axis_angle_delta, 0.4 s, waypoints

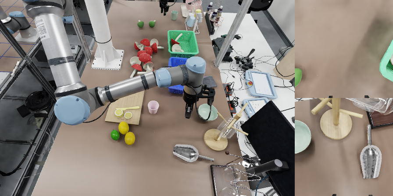R 617 -700 283, 11 -13 -98, -25 -96 10, 52. L 485 423 238, 0 0 -100, 49 -87 0, 52. Camera 420 -1130 1011, -3 57 -82, 100 6 1

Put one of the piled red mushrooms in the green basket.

right position: -12.4 -10.8 4.0; rotation: 0.16 0.23 0.96 9.9; gripper: 5.2
left position: 0.0 0.0 0.0; rotation: 0.18 -0.79 -0.58 0.2; gripper: 5.2
